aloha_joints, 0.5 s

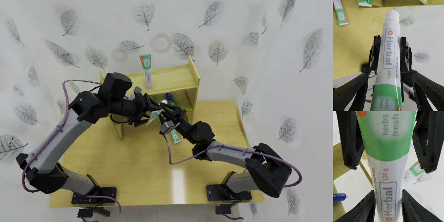R joints 47 75 31 68 -7 -60, 250 -13 361, 53 75 40, 16 -55 82, 32. L joints -45 82 103 -63 23 -74, 209 9 388, 21 -76 -62, 22 -58 79, 59. Camera -183 -42 959, 57 1 -82, -2 -100 -2
[-0.792, 1.435, 1.803, -1.101, 0.397, -1.289, 0.66, 0.817, 1.301, 0.537, 1.179, -0.120, -1.051, 0.35]

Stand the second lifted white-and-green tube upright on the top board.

[-0.779, 1.440, 1.824, -1.136, 0.411, -1.275, 0.66, 0.820, 1.298, 0.536, 1.192, -0.118, -1.053, 0.26]
